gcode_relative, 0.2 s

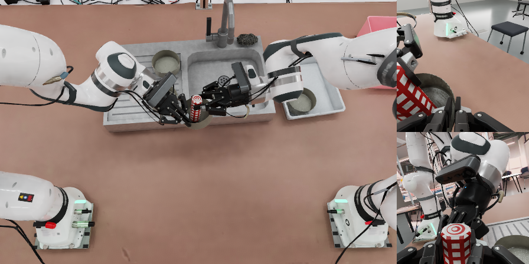R 317 46 240, -18 98 -3, 96 17 -22, 38. L 265 73 191, -48 -71 -52, -83 56 0, 9. Camera -99 33 1037, 36 1 -93, 0 -100 -1

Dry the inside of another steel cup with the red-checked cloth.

T1 G91 G1 X13.1 Y-3.8 Z-2.0 A0.0 B0.0 C0.0 S0.4
T2 G91 G1 X-0.3 Y0.5 Z0.5 A0.0 B0.0 C0.0 S0.0
